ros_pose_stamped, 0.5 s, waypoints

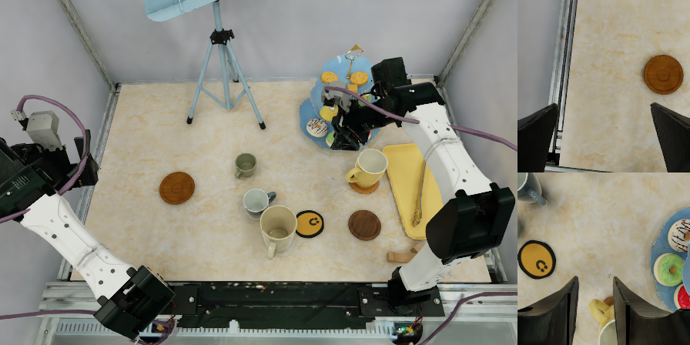R 343 -145 224, 20 70 -68, 95 -31 -3, 31. L 228 446 292, 80 7 -59, 10 -100 1, 89. Camera -160 12 950, 49 4 -87, 1 -100 -4
right_pose: {position: {x: 0.3432, y: -0.1451, z: 0.2237}, orientation: {x: -0.747, y: -0.533, z: -0.313, w: 0.246}}
right_gripper: {position: 0.0309}
left_pose: {position: {x: 0.2275, y: 0.4463, z: 0.2916}, orientation: {x: -0.890, y: -0.046, z: -0.453, w: 0.019}}
left_gripper: {position: 0.0891}

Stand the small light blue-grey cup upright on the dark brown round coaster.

right_pose: {position: {x: 0.3231, y: -0.0677, z: 0.2266}, orientation: {x: -0.724, y: -0.563, z: -0.310, w: 0.249}}
right_gripper: {position: 0.0366}
left_pose: {position: {x: 0.2275, y: 0.4464, z: 0.2917}, orientation: {x: -0.890, y: -0.046, z: -0.453, w: 0.019}}
left_gripper: {position: 0.0898}
